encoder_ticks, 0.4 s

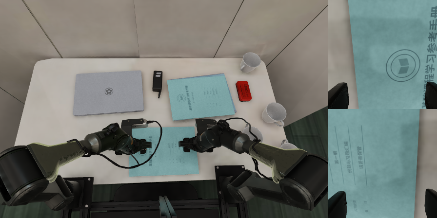R joints 36 81 -28 7 36 30, 152 -168 60, 0 17 -99, 0 -99 -17, 67. L joints -53 95 -42 -10 34 -44, 152 72 59, 1 -16 -99, 0 -99 16, 68. Camera -8 1 864, 38 -6 -92, -4 -100 5
2453,2973,1732,2127,2455,2388,67,1444,3125,1572,1931,2440,1546,68

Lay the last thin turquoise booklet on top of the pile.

2460,3061,1770,2137,2327,2377,66,1444,3192,1602,1894,2342,1589,67
